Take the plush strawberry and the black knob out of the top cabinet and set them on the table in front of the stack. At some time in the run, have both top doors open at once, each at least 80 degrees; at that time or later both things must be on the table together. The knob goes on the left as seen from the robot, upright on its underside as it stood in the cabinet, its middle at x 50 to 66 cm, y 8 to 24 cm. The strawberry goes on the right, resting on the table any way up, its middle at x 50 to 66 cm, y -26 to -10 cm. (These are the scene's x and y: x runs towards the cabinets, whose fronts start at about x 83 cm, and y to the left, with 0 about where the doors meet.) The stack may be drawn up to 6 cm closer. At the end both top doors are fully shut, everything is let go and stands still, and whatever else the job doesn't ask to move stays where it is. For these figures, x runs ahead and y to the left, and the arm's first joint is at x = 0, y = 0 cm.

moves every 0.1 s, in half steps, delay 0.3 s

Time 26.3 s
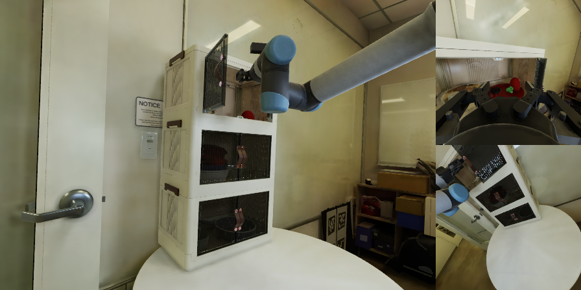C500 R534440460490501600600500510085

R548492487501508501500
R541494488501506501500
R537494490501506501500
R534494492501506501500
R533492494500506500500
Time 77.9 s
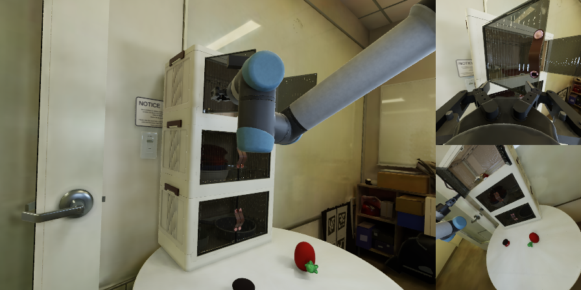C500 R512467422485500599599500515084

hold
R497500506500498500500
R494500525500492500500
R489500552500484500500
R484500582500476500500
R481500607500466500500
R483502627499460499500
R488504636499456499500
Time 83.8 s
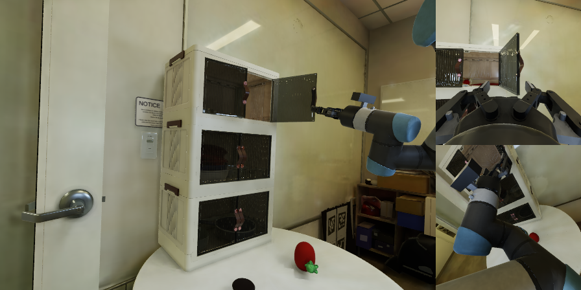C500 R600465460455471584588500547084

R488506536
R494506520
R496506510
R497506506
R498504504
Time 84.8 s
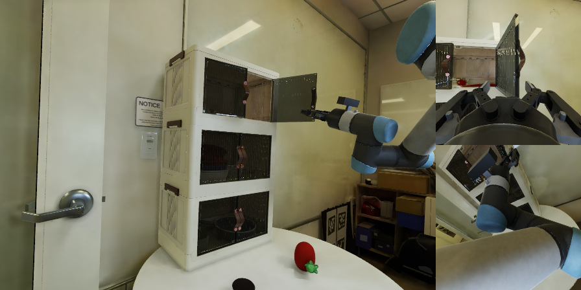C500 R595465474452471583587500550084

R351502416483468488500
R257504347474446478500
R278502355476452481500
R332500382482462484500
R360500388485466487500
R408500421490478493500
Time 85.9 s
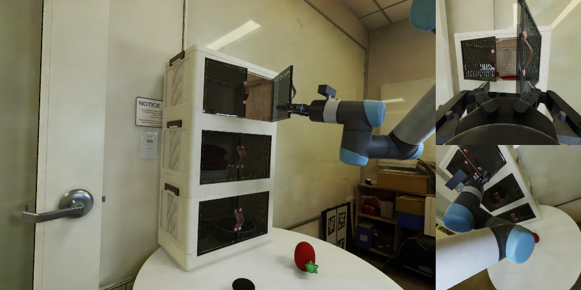C500 R561467452430487570571500571085

R499494493
R500496497
hold
hold
hold
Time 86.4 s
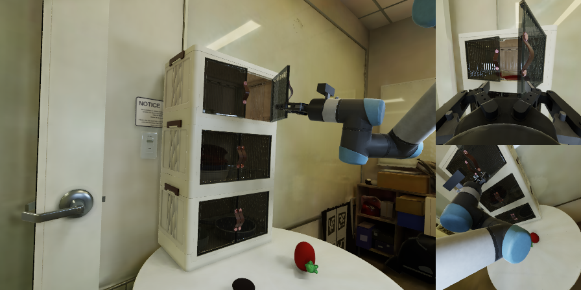C500 R560467450429488569570500572085

hold
R490500515499504501500
R458496546496510498500
R409494584492516497500
R357498614487524493500
R319504623483528488500
R305510609483528485500
R330514582486524486500
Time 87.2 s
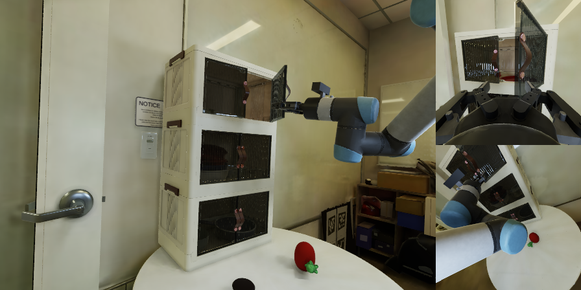C500 R555466454431489571572501570085

R377514551490516487500
R423512529495510491500
R457510516496506496500
R479508509
R489508505
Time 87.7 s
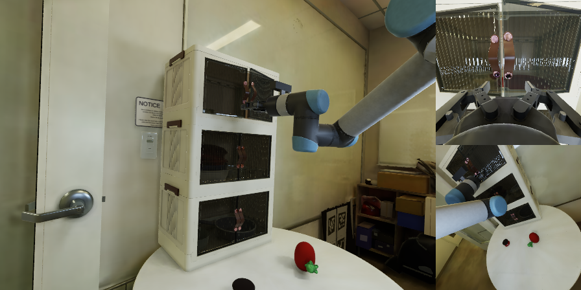C500 R531466469440498580580501560085

R493508504
R497506503
R499506501
hold
hold
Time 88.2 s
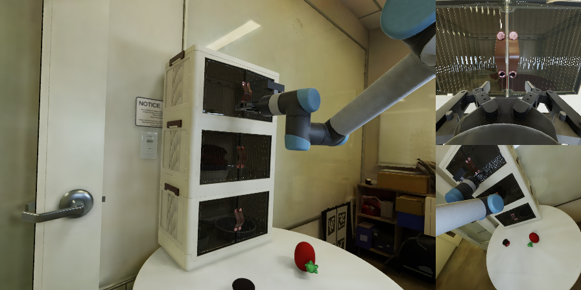C500 R527466470442500581581500558085

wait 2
R501498501
R500498503
R498498504
R497498506
R497498506
R497498506
R496500507
R496500507
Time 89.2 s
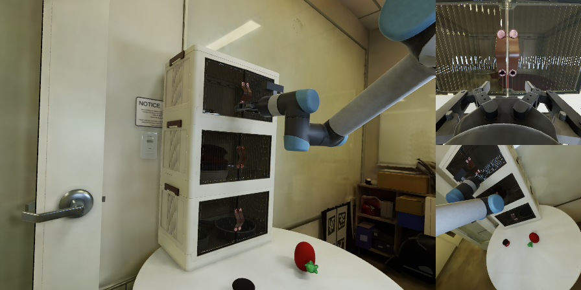C500 R527467470442500581581500558085

R494500508
R496500507
R496498507
R494498506
R494498506
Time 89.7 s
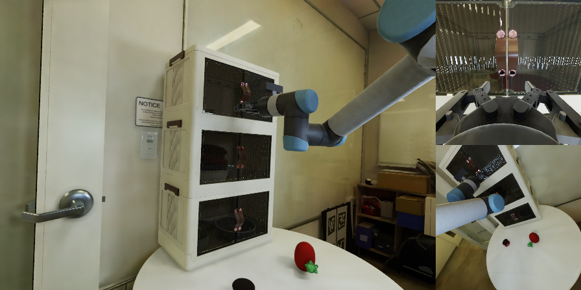C500 R526467471442500581581500558085

R494498506
R494500506
R496500507
R500500500
hold
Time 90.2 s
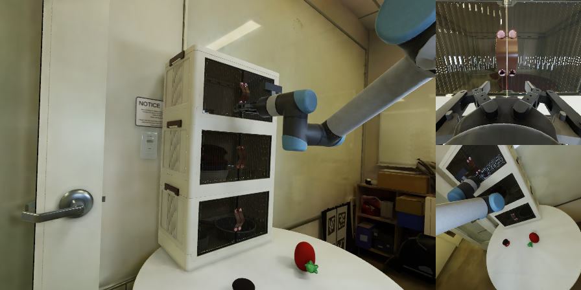C500 R525467472441500581581500559085

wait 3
R512492486
R539478454
R570460411
R599448369
R610446348
R597456361
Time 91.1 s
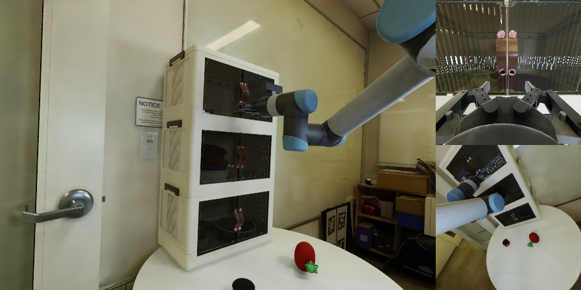C500 R527467470441500581581501559084

R570468397
R545480435
R526486464
R513490482
R507492490
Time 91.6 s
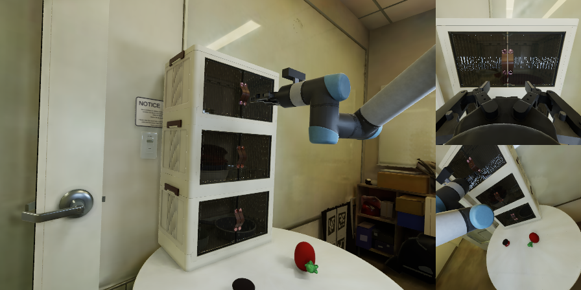C500 R540461452441501581581501559084

R506492494
R503494497
R501496499
hold
hold
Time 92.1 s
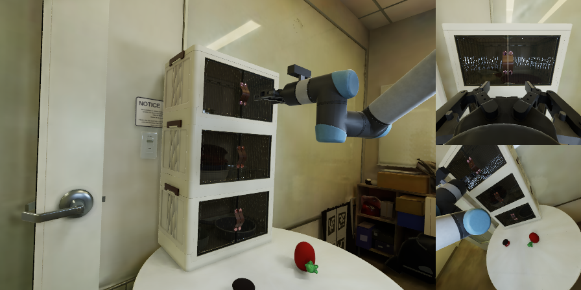C500 R542460449442500581581501558084

hold
hold
hold
hold
hold
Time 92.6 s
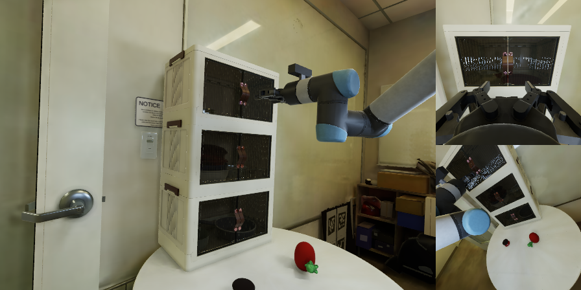C500 R542459449442500581581500558084

hold
hold
hold
hold
hold
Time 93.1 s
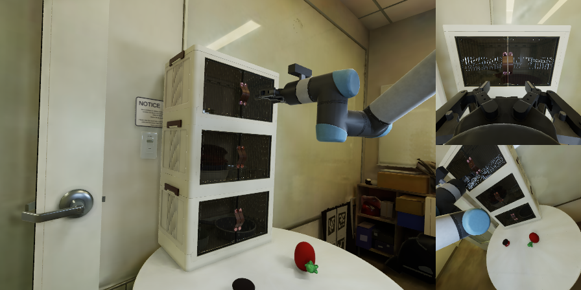C500 R542459449442500581581500558084

hold
hold
hold
hold
hold
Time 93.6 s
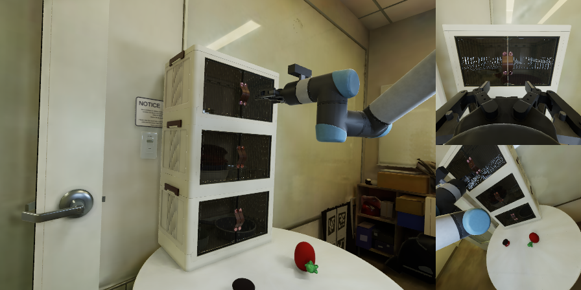C500 R542459449442500581581500558084

done
